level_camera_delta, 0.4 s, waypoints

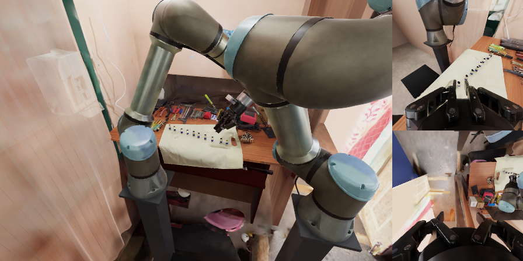R 562 168 693, 11 89 45, -97 -1 26, 88. L 106 523 789, -68 69 -26, -36 0 93, 25. Camera 600, 0 56 83, 100 1 0

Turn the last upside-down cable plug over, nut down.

L579510466501506497499
